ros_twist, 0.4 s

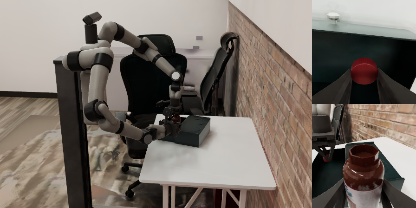R 416 -15 141, 45 89 -7, 89 -46 0, 43. L 391 220 68, 0 0 -100, 18 98 0, 33. Camera 515 -1744 881, -11 93 -34, 99 12 0

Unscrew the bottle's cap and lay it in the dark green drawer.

right_twist: {linear: {x: 0.000, y: 0.000, z: 0.000}, angular: {x: 0.00, y: 0.00, z: 0.00}}
right_gripper: {position: 0.000}
left_twist: {linear: {x: -0.002, y: 0.000, z: -0.037}, angular: {x: 0.00, y: 0.00, z: 0.00}}
left_gripper: {position: 0.000}
